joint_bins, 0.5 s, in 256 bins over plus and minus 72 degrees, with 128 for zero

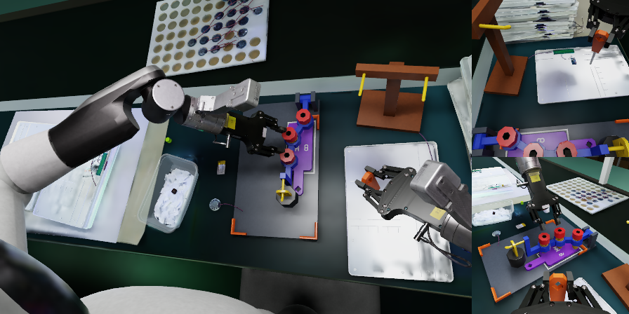R joints 6 104 -58 -121 61 -34 17, 303 -203 171, 50 80 -34, 85 -53 0, 22. L joints -74 38 91 -93 -45 29 -40, 400 -22 118, -1 -67 -75, -100 2 -1, 40. Camera 145 -199 773, 29 36 -89, 11 -93 -34

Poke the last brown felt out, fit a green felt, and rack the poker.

128 128 128 128 128 128 128 0 118 109 136 162 144 86 80 146
